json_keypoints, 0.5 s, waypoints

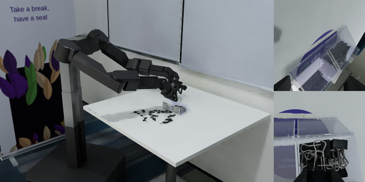R 616 93 89, 46 42 -79, 80 -58 15, 23. L 598 263 58, 40 -72 -56, 62 -24 75, 60. Camera 987 -1670 802, -32 88 -34, 94 34 0
{"right": {"points": [561.3, 43.3, 183.3, 598.6, 105.9, 85.6, 633.3, 80.6, 92.3]}, "left": {"points": [550.0, 350.1, 125.3, 623.0, 253.8, 88.0, 573.6, 273.0, 27.8]}}

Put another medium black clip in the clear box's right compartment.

{"right": {"points": [562.6, 38.7, 172.8, 601.3, 99.1, 74.5, 632.7, 75.9, 80.6]}, "left": {"points": [550.9, 349.9, 125.7, 624.0, 253.5, 88.7, 574.4, 272.7, 28.3]}}
